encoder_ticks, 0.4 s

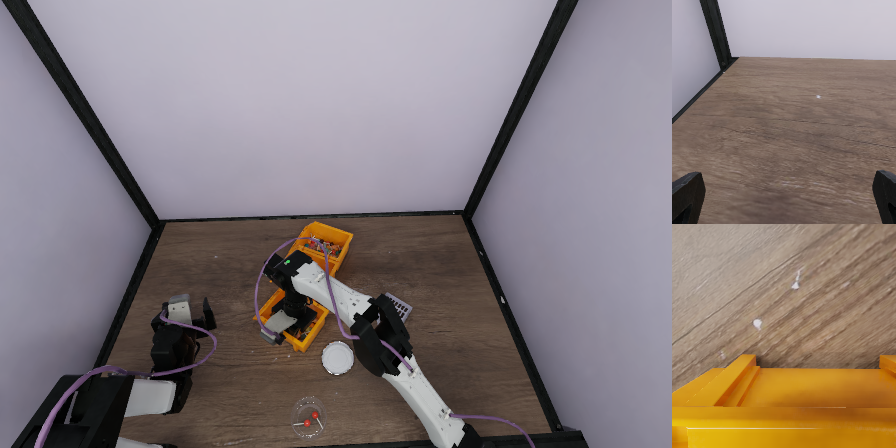R joints 44 144 133 -83 -17 -100, 296 58 40, -27 15 -95, 59 81 -4, 9. L joints -4 89 13 62 -16 -2, 361 331 97, 95 21 -23, 20 -98 -5, 87. Camera -55 -30 873, 66 -5 -75, -5 -100 1
2554,3692,3557,1105,1853,907,9,2001,3058,2192,2756,1870,2028,87

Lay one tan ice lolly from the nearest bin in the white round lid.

2553,3694,3513,1144,1854,907,9,2001,3058,2192,2756,1870,2028,88
